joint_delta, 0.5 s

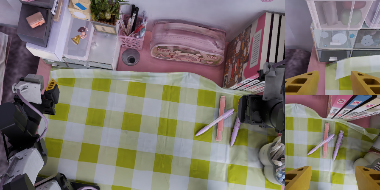R joints -2 79 87 -81 -2 -7, 277 -232 238, 30 3 -95, 9 -100 0, 52. L joints 34 75 11 40 32 13, 303 330 82, 93 -1 -36, -1 -100 1, 38. Camera 106 16 955, 22 3 -97, 14 -99 0

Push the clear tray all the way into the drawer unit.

done
